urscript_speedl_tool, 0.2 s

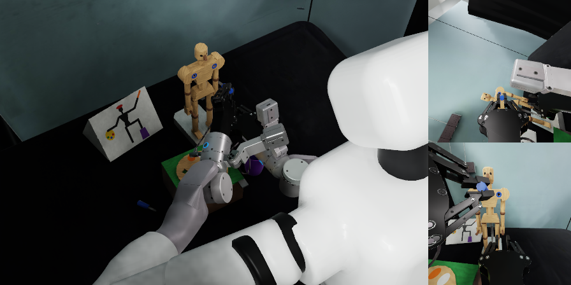R 40 986 885, -57 0 82, 82 -3 57, 21. L 37 861 831, 16 -6 99, 39 92 -1, 11. Camera 1118, 1 79 62, 100 -1 0

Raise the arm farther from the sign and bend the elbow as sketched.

speedl(in_tool([0.000, 0.000, 0.000, 0.00, 0.00, 0.00]), a=5) # right
rq_move(178) # right
speedl(in_tool([0.006, 0.001, 0.046, 0.60, 0.24, 0.95]), a=5) # left
rq_move(253) # left
